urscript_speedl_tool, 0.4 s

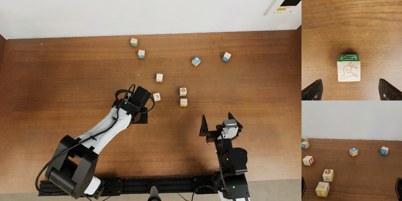R 249 747 194, -8 11 99, 100 0 8, 100. L -71 865 226, 1 98 19, 100 -2 2, 65. Camera 929, 0 94 33, 100 0 0

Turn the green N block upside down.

speedl(in_tool([0.000, 0.000, 0.000, 0.00, 0.00, 0.00]), a=5) # right
rq_move(1) # right
speedl(in_tool([-0.012, 0.000, 0.024, 0.01, 0.71, 0.00]), a=5) # left
rq_move(88) # left
